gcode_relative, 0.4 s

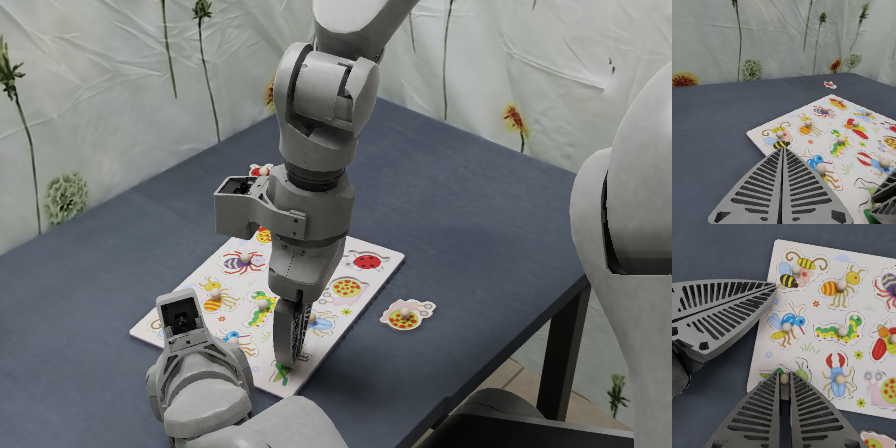R 399 146 25, 11 5 -99, 38 -92 -1, 11. L 494 210 22, 73 -51 -46, -51 -85 12, 0. Camera -161 705 752, 54 -61 -57, -75 -66 0

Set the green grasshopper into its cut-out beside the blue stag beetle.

T1 G91 G1 X0.4 Y0.0 Z0.6 A-0.1 B-0.5 C0.5 S31.7
